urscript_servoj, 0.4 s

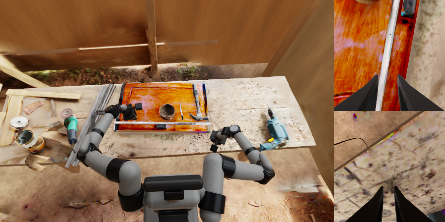R joints -9 68 -21 -103 -51 -44 -62, 364 -330 12, -1 -1 -100, 51 86 -1, 15. L joints -46 48 -47 -81 8 15 -66, 525 211 138, 6 -44 -90, -99 -12 -1, 27. Camera -109 20 1234, 52 -2 -85, -5 -100 -1
servoj([-0.1485, 1.1801, -0.3688, -1.8056, -0.8825, -0.7606, -1.0814]) # right
rq_move(212) # right
servoj([-0.8087, 0.8399, -0.8123, -1.4210, 0.1356, 0.2645, -1.1506]) # left
rq_move(179) # left

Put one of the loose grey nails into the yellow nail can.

servoj([-0.1472, 1.1793, -0.3683, -1.8067, -0.8813, -0.7604, -1.0821]) # right
rq_move(248) # right
rq_move(176) # left
